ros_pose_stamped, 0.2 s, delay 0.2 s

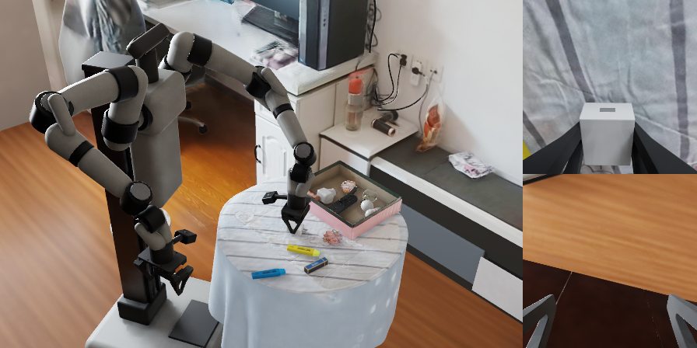R 247 -453 179, -1 0 -100, 98 -22 -1, 89. L 429 52 22, -1 -1 -100, 5 100 -1, 36. Camera 846 -1387 1249, -29 77 -56, 94 35 0
right_pose: {position: {x: 0.2474, y: -0.4527, z: 0.1792}, orientation: {x: -0.781, y: -0.625, z: 0.005, w: 0.004}}
right_gripper: {position: 0.0893}
left_pose: {position: {x: 0.4286, y: 0.0520, z: 0.0217}, orientation: {x: -0.025, y: -1.000, z: 0.005, w: 0.005}}
left_gripper: {position: 0.0361}

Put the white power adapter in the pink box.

right_pose: {position: {x: 0.2474, y: -0.4529, z: 0.1792}, orientation: {x: -0.781, y: -0.625, z: 0.006, w: 0.004}}
left_pose: {position: {x: 0.4320, y: 0.0530, z: 0.0876}, orientation: {x: -0.022, y: -1.000, z: 0.001, w: 0.001}}
left_gripper: {position: 0.0266}
